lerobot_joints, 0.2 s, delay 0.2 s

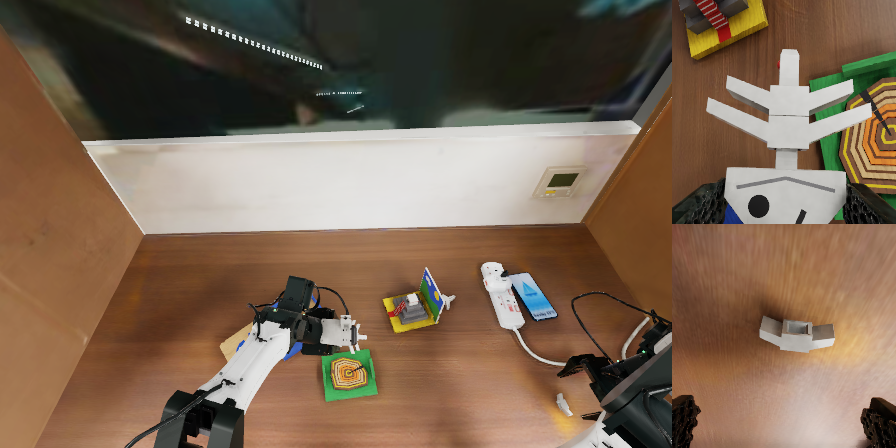R joints -56 107 73 -72 -12 22, 179 -452 71, 1 34 -94, -98 -16 -7, 78. L joints -16 85 54 -34 27 79, 302 91 121, 25 -54 -80, -94 7 -34, 51. Camera -49 68 882, 69 2 -72, 0 -100 -3
{"right_j1.pos": -56.4, "right_j2.pos": 107.2, "right_j3.pos": 73.3, "right_j4.pos": -72.0, "right_j5.pos": -11.8, "right_j6.pos": 22.3, "right_grip.pos": 89, "left_j1.pos": -15.5, "left_j2.pos": 85.0, "left_j3.pos": 53.7, "left_j4.pos": -33.7, "left_j5.pos": 27.3, "left_j6.pos": 79.2, "left_grip.pos": 59}

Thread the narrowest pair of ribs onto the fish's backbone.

{"right_j1.pos": -57.8, "right_j2.pos": 110.9, "right_j3.pos": 74.9, "right_j4.pos": -72.2, "right_j5.pos": -9.7, "right_j6.pos": 26.5, "right_grip.pos": 89, "left_j1.pos": -15.5, "left_j2.pos": 85.0, "left_j3.pos": 53.7, "left_j4.pos": -33.7, "left_j5.pos": 27.3, "left_j6.pos": 79.2, "left_grip.pos": 46}
